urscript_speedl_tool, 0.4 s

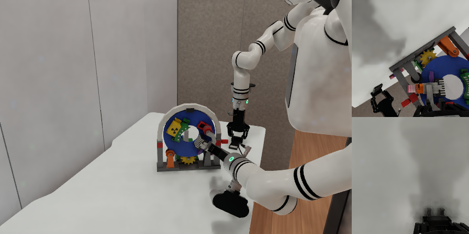R 254 500 1020, 2 100 4, 90 0 -43, 34. L 122 394 739, -19 21 96, -86 -51 -6, 20. Camera 515, 0 37 93, 100 0 0

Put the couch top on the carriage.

speedl(in_tool([0.004, 0.001, -0.084, 0.00, 0.00, 0.00]), a=5) # right
rq_move(255) # right
speedl(in_tool([0.000, 0.000, 0.000, 0.00, 0.00, 0.00]), a=5) # left
rq_move(176) # left
